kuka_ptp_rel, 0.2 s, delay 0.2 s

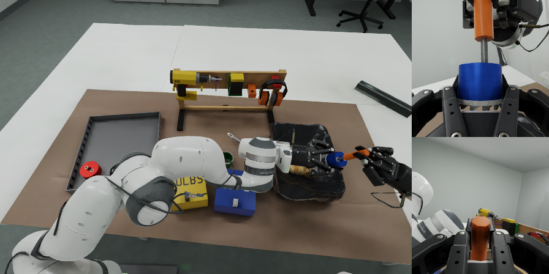R joints -23 -11 -24 -151 81 68 -148, 392 -417 320, 39 88 27, 88 -44 16, 21. L joints -42 53 -26 -68 -107 135 152, 421 -415 214, -14 -99 10, -96 11 -25, 53. Camera 17 7 866, 58 7 -81, 10 -100 -1

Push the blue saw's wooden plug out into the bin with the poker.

R: PTP_REL {A1 0.01, A2 -0.06, A3 0.01, A4 -0.03, A5 0.01, A6 0.02, A7 0.04}
R: GRIP(0.0)
L: GRIP(12.1)
